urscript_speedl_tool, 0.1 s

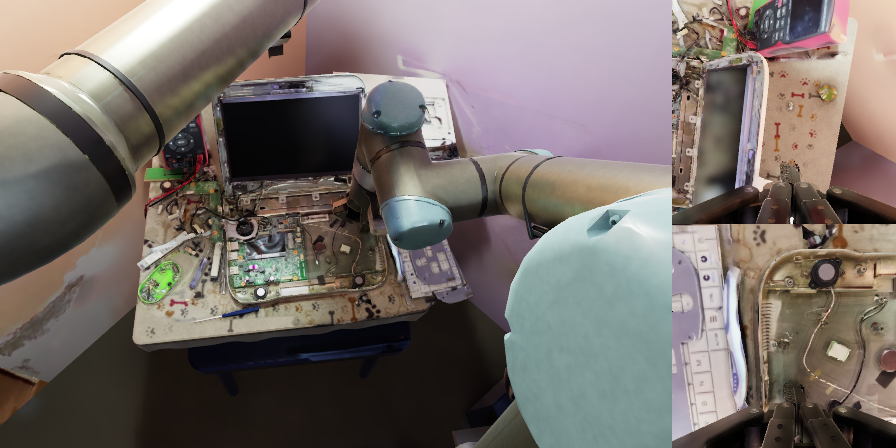R 108 747 380, 0 100 0, -99 0 -14, 2. L -54 549 588, 0 100 -1, -26 1 97, 0. Camera 767, 7 89 45, 100 -8 0

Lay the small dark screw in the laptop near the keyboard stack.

speedl(in_tool([0.000, 0.000, 0.000, 0.00, 0.00, 0.00]), a=5) # right
rq_move(255) # right
speedl(in_tool([0.000, 0.000, 0.000, 0.00, 0.00, 0.00]), a=5) # left
rq_move(254) # left
